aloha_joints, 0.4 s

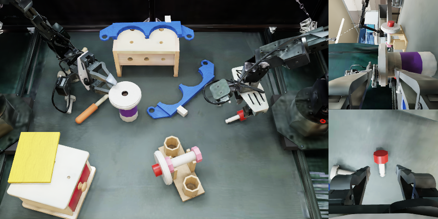R joints -8 -19 56 1 51 -22, 22 -269 67, 0 2 -100, -97 -26 -1, 43. L joints 49 31 43 91 -90 75, 74 112 104, -67 -74 0, 1 -1 -100, 38. Camera -500 -11 857, 55 -3 -84, -2 -100 2
[0.856, 0.537, 0.752, 1.586, -1.576, 1.302, 0.61, -0.134, -0.337, 0.975, 0.017, 0.891, -0.381, 0.67]

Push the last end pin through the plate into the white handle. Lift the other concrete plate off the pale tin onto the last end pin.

[0.856, 0.537, 0.752, 1.586, -1.576, 1.302, 0.63, -0.370, -0.528, 1.237, 0.295, 0.620, -0.815, 0.70]
